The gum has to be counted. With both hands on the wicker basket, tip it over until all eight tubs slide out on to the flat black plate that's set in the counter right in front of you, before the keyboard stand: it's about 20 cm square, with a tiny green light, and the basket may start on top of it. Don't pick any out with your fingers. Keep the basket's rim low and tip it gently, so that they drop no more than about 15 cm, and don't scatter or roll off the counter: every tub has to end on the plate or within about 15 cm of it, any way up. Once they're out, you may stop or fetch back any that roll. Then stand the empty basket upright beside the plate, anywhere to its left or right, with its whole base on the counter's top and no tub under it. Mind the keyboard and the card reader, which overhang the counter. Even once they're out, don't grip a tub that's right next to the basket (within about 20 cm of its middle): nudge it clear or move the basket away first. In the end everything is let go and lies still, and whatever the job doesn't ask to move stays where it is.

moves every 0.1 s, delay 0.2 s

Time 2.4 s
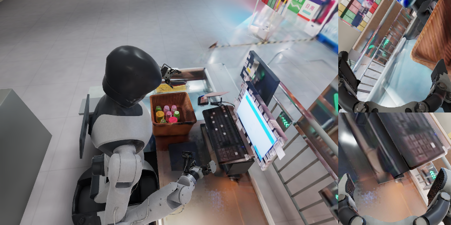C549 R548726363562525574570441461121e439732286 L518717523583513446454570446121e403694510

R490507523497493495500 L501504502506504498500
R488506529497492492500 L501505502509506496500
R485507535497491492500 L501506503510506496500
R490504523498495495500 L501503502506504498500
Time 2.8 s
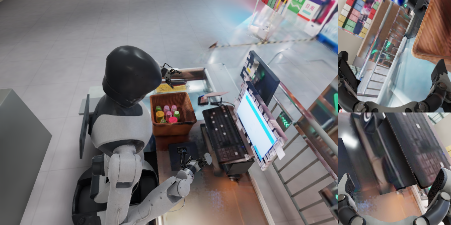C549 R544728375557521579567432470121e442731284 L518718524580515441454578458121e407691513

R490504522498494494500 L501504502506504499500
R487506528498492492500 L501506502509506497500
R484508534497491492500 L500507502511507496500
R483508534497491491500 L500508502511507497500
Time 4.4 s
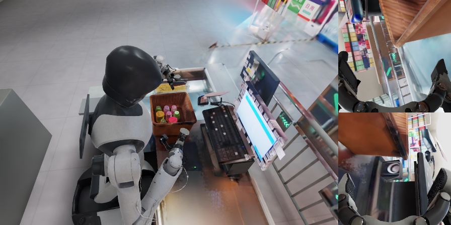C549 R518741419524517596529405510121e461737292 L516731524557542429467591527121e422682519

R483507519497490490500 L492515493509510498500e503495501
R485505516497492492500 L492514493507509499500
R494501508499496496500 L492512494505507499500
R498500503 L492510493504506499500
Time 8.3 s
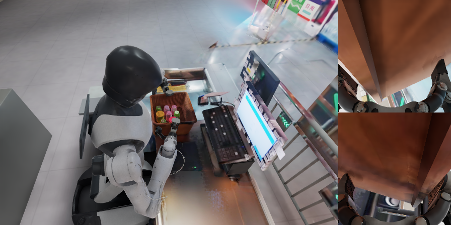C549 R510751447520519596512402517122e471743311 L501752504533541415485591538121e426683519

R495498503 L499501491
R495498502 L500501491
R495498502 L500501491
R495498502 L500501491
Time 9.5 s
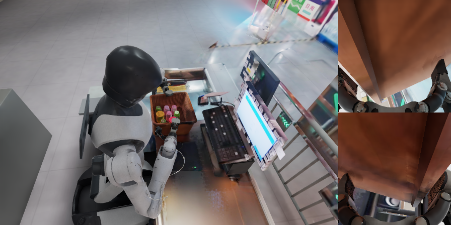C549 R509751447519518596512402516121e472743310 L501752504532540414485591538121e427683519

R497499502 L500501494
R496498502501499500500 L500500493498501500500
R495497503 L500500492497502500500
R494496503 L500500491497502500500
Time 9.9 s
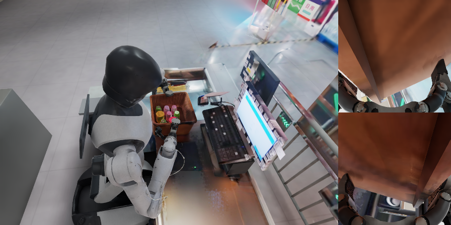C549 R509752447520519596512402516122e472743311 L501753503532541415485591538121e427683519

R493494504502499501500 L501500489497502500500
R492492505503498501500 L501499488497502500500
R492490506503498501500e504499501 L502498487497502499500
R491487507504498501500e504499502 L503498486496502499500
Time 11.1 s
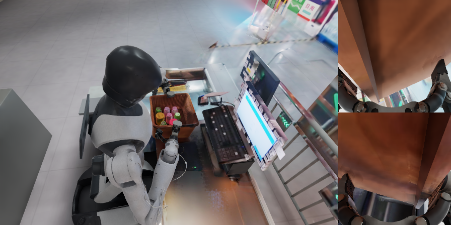C549 R511744434518521596518403517122e472738299 L502744491530542415479590537121e423672520

R496482470503497505500 L503486450495503503500
R497483469503497505500 L503484449494503503500
R497484471503498505500 L503484451494503503500
R497484470503498506500 L504483450494503503500
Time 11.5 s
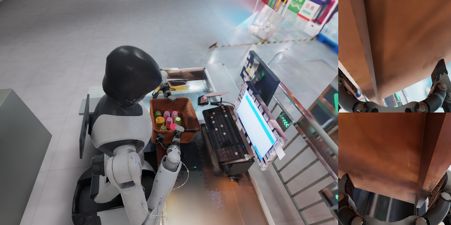C549 R512741421516523596525405518122e470732288 L503743477527544414472589536121e423669520

R498484469503498507500 L504483449494502504500
R498484471502498506500 L504483451494502504500
R499484471502498507500 L504482451494503505500
R500484469502498508500 L505481450494503505500
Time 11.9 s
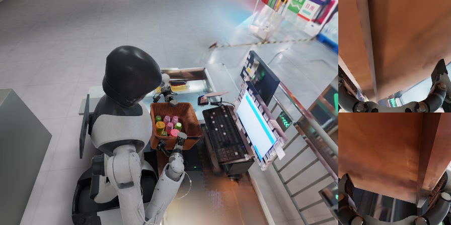C549 R514740409514524596532407519122e468724278 L504741465525544414465587535121e423669520

R500485471502498507500 L505480452494503504500
R499486478502498507500 L504481458493503505500
R499487482502498508500 L504482463493502505500
R500488483501498509500 L505482465493502505500
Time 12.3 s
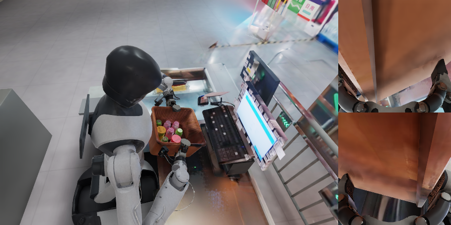C549 R516737395511527596541411521122e467712268 L506739451520546413455583534121e424674520

R500488484501498508500 L504481465493503506500
R502487481501498511500 L507480462493502509500
R504487478501497515500 L508479460493502512500
R506488480500497516500 L509479462492502512500
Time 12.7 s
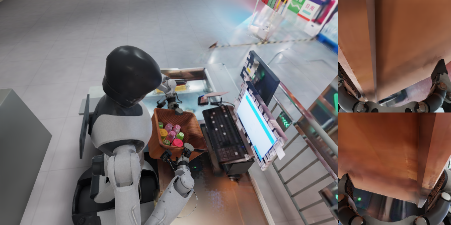C549 R518735386507530595551417523122e467703264 L508738443515546412446578532121e427681520

R507488484500498515500 L510480466491502512500
R500500500500500500500 L500500500500500500500
R500500500500500500500 L500500500500500500500
R493503499499499506500 L498500498500500505500
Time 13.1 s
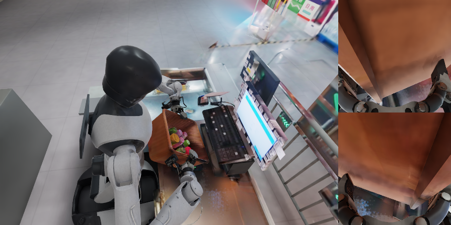C549 R522736376500536593565429527122e468697262 L512735432507545411432567528121e435692517

R499503496499500503500 L503498495
R499503499 L501499498
R499503499 L501499498
R499503499 L501499498
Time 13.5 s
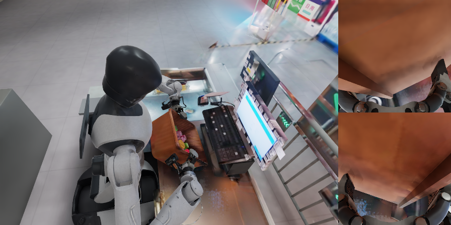C549 R522735377499535594566430527122e468697262 L512735433506545411430566529121e435691518

R499503499 L500499498
R498503499 L500499498
R498503499 L500499498
R499502499 L500499498
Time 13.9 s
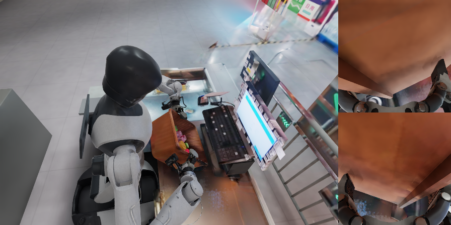C549 R522735376499535594566430527122e468697262 L512735433506545411430566528121e435692517

R499502499 L500499498
R498502499 L500499498
R498502499 L500499498
R500504501498499506500 L502501500497498504500
R502504502498499510500 L504504502495496508500
R503508503498499511500 L504509503494495510500
R503509502498499510500 L503511503494496510500
R500500500500500500500 L500500500500500500500
R500500500500500500500 L500500500500500500500
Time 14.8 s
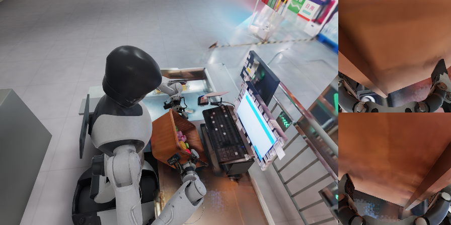C549 R522737377494536593573438529122e469701264 L513736433507541409424561521121e436693517

R496500498
R500500499
hold
hold
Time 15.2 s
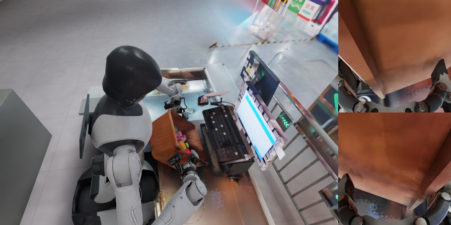C549 R522738376492538592574441531122e470702264 L513737434506539408421559519121e436694517

R499499501
R498499503500499502500 L499500500499500502500
R499499503 L499503501499499503500
R501500503500500503500 L500506501499498503500
R502500501500500503500 L500508501499497503500
R502500501500500502500e507495500 L500509501499498503500
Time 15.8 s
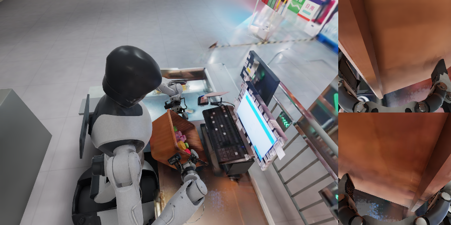C549 R521738377490538592576443532121e470703265 L513738434506538408420557518121e436695517

R501500502500500502500e508493499 L499509501500498502500
R501499501500499502500 L499508501500498502500e501496501
R501501501 L499506500e502496501
R502503501500500500500 L499504500
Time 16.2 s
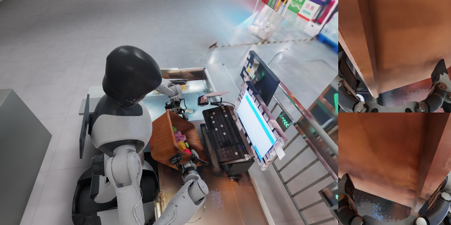C549 R522739377488538592578446532122e472702265 L513740434508537407417554514121e436695516

R501503501
R500501502e504494499 L500499499499500500500
R499499503501500500500e504493499 L500498498
R498497504 L500496496498501499500
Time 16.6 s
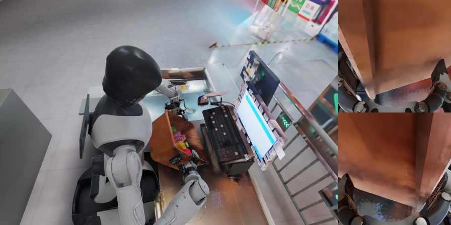C549 R522739377487538592578447533122e473703266 L513742434508537407416553514121e436694517

R498496505502500500500 L500495495
R498496504 L500495495
R498496504 L500495495
R498496504 L500495495
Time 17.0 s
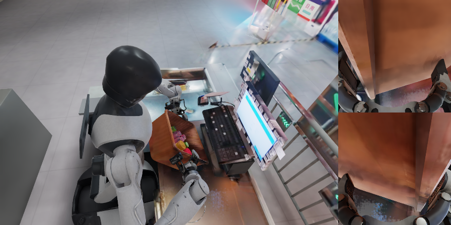C549 R522739377488538592578447533122e474701265 L513742435508537407416553514121e436694517

R498496504 L500495495
R498496504 L499495495
R498496504 L499495495
R497496504 L500495495
R498496504 L500495495
R500496505502499503500 L502495494497501502500
R503495507502499506500 L505496494496501505500
R508495508501499508500 L510495495496501507500
R510495509501499509500 L512496495496501508500
R509494508502499510500e517503509 L511494494495501508500
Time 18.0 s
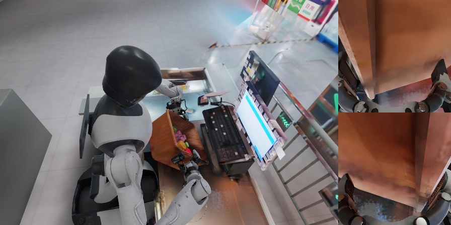C549 R524739378486538591580451533122e476703267 L515742435506536407414549513121e438696516

R507493507502499510500e517497507 L510493492494501508500e520502496
R502492502501499510500 L505492486494502509500e519499497
R498490500502500510500 L501491484495503509500
R494490498502500511500 L498489483494503509500
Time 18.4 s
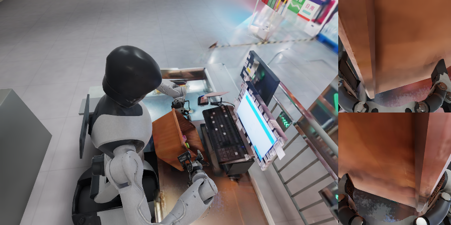C549 R528740378481538590586462534122e481705270 L518743435503534406409539512121e443698514

R491491496501500511500e505480494 L496489481494502509500
R490494494501501510500 L493491479494502509500e511497499
R489495495501501510500 L491492479493502509500e513491500
R487497497501500511500 L490494482494502509500
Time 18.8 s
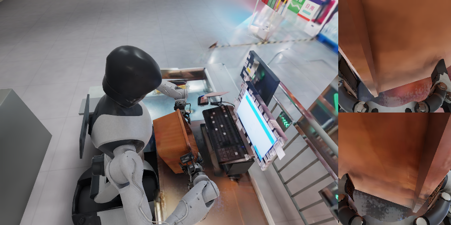C549 R526740374476537590591478534122e482699268 L517744431495532405403523513121e448699513

R487497498502500510500 L491495483494502509500
R490498500502501508500 L493496485494502508500
R492499501502501508500 L494498486495502507500
R494499504503500507500 L496497489495501505500
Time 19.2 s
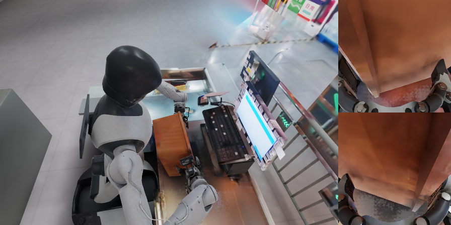C549 R521743370471536589594492534122e483694266 L513747428490528405401509513121e451697513

R496498506503500505500 L497497490495501504500
R498497507503500503500 L499497493496500502500
R499497506 L501497494497500501500e510493499
R500498505502500501500 L502497496e511490500
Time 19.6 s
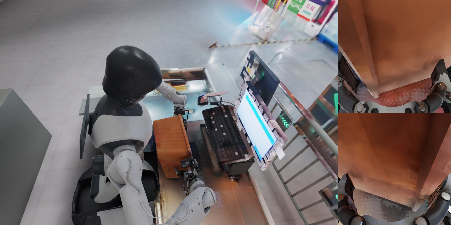C549 R519746369469535588594499533122e483692266 L511750426487526404401502514121e454696512

R500501504501500500500 L501500497499501499500
R501501501500500500500 L501501500501500499500
R502502499499501499500 L502503503
R503504499500500497500 L502501504502499497500e502489503
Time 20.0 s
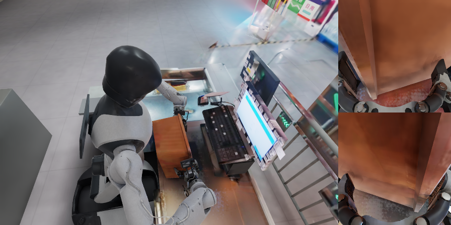C549 R519747369469534589594501533122e484692267 L510751426487524404401501514121e456694512

R503505500501499495500 L501499504503498495500e499485505
R499503500502498495500e504495501 L497498503504498494500
R497501501502498496500e503494500 L493498501503499495500
R498501500 L493499500
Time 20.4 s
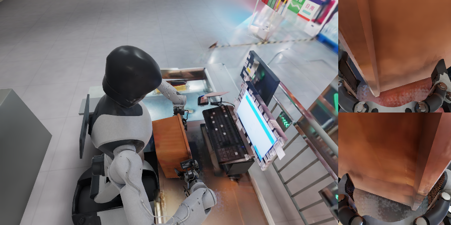C549 R520748369469535589594496534121e485692267 L511751427490527404401505512121e456691513

R497499501 L495500499
R497499502 L497500499
R498499502 L498500499e504492501
R498498503 L499498497499500500500e506492500
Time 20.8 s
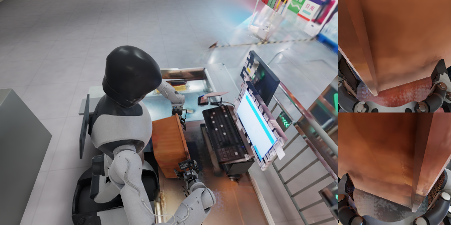C549 R519749369469535588593493535121e485691267 L509751427491529405401508512121e454689515

R498496505502500500500 L499497496
R498495505 L499496495498501500500
R498495506e506494502 L500495494
R498495506e506494502 L500495494
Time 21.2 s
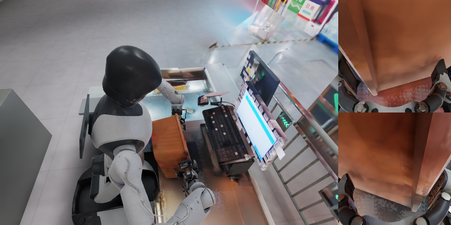C549 R518749369469535588593493535122e485690267 L509751427492529405401508511121e455687515

R498495506 L500495495
R498495506 L500495495
R498495506 L500495494
R498495506 L500495494
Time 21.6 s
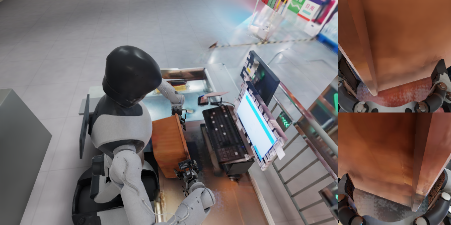C549 R518749369470535589594493535122e486689267 L509751427492529405401508511121e455687515

R498495506 L500495495
R498495506 L500495495
R498495506 L500495494
R499497501 L499498499499500500500
R500499497500500500500 L499501503500500500500
R499499496 L498500503
R498499496500501499500 L497499502501501499500
R496499497 L496499501
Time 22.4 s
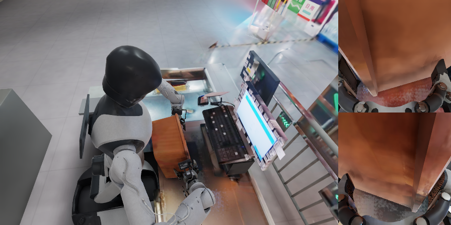C549 R518748369469535589593493535121e486689267 L508751427491529405401508511121e455687515

R494500498 L496500500
R495501500 L497501500e502492501
R496501501 L497501499e504492500
R497501502 L497501498
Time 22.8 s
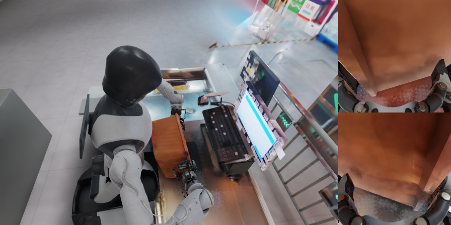C549 R517748368470535589594492535121e484688266 L507750427491529405401509512121e454686515

R497500503e504495501 L498500496
R497499504e505494502 L499498496499501500500
R498497504501499500500 L499497496
R498496505 L500496496
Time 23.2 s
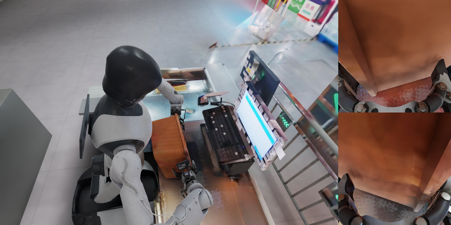C549 R516749368471535589594492534121e484687266 L507751426491529405401509512121e455685515

R498495505 L500495495498500500500
R498495505 L500495495
R498495505 L500495495e505495499
R498496505 L500495495e505495499
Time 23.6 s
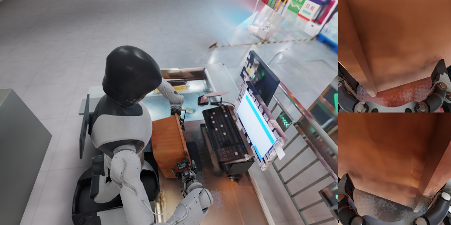C549 R516748368471535589594492534122e485686266 L507751426491529405401508512121e456685515

R498496505 L500496495
R498495505 L500495495
R498495505 L500495495
R498495505 L500495495
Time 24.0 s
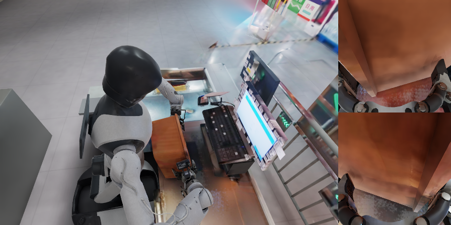C549 R516748369470536589594492534122e485686266 L507751426491529405401508512121e456683515

R498496505 L500495495
R498494506503499501500 L500494494
R498493507503499501500 L501493493
R498492507503499501500 L501492493497501499500
R497491508503499500500 L501491492497501499500
R497488507503499503500 L500487492496501501500
R497484507503499505500 L500483492496500504500
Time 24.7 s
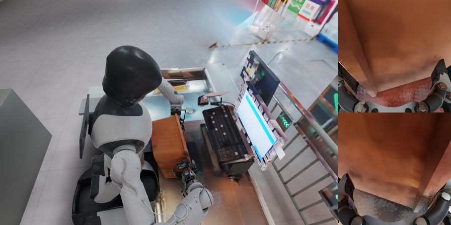C549 R516748369470535589594492535122e485686266 L507751426491529405401508512121e456683515

R497479507502500507500 L499478492496500506500
R497477507502500508500 L499474493495500507500e504489500
R496476506502500509500 L498475493495500508500e505488500
R496478506502500509500e505490501 L497478492495500508500
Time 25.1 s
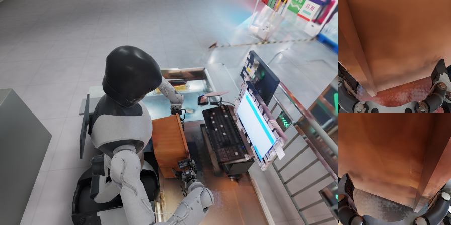C549 R515746368467534588594500535122e486686266 L506748426489528405401501512121e456682515

R495481505502500509500e510482504 L496481492495500508500
R494483505502499509500 L496482492495500508500
R497485506502499505500 L499485493496500505500
R500488507 L501488494497500501500e504494499
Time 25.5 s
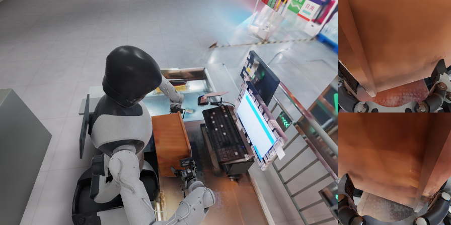C549 R514742368464531588593512534122e487682266 L504744425486524404401490511121e457680515

R500490507503500501500 L502489494497500499500e504495499
R499491506503500501500 L502490494497500499500
R499491506503500501500 L502490494496500499500
R500490506503500501500 L502490494496500499500
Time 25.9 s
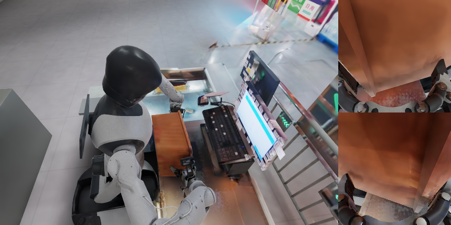C549 R513741368462531587592516535122e489679267 L503743425485523404402486512121e457678515

R500491506503500500500 L502491494497499500500
R500491507503501500500 L503491494
R499491507504501501500 L503490494497500500500
R499490507504501501500 L503489494496500499500
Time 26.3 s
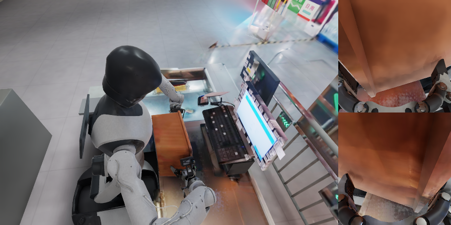C549 R513741368461531587592516535122e489678268 L503743425485523404402486512121e458678515

R500490506503500501500 L503489494496500499500
R500490506503500501500 L503489494497500499500
R500491506503500501500 L503490494497500499500
R500491506503501501500 L503490494497499499500
